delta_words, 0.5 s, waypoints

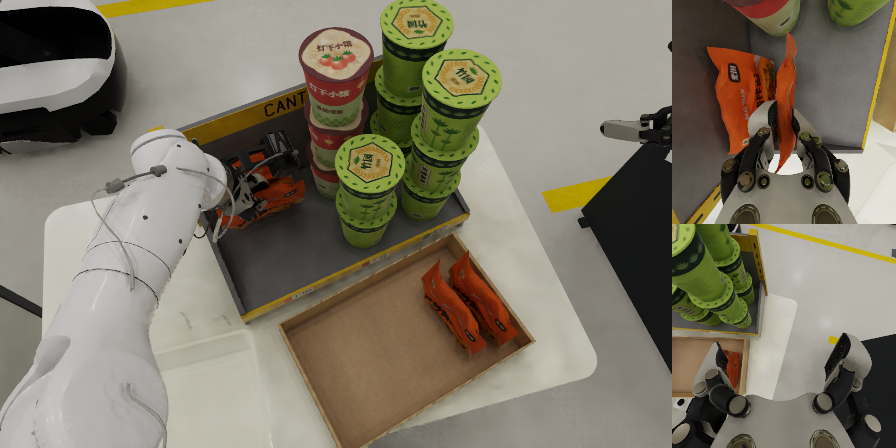R 397 490 425, -42 57 70, 86 0 51, 125. L -135 726 423, 33 87 36, 41 21 -88, 16. Camera 897, 0 89 46, 100 0 0

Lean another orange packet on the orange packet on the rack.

R right 0 tipaway 0 open 1 L left 1 down 1 tipaway 0 open 28
